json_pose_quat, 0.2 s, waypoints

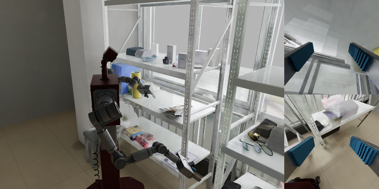R 516 -390 -106, 74 -3 -67, -3 -100 2, 74. L 400 539 76, 53 37 -76, -72 67 -17, 74. Base. Head 0 39. Camera 25 -1414 825, 14 93 -34, 99 -14 0
{"right": {"position": [0.516, -0.390, -0.106], "rotation": [0.013, 0.915, -0.008, 0.403], "gripper": 0.074}, "left": {"position": [0.400, 0.539, 0.076], "rotation": [0.339, -0.400, 0.849, 0.057], "gripper": 0.074}, "base": [0.000, 0.000, 0.000], "head": [0.000, 0.685]}

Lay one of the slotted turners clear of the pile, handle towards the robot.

{"right": {"position": [0.517, -0.390, -0.106]}, "base": [0.010, -0.003, -0.018]}
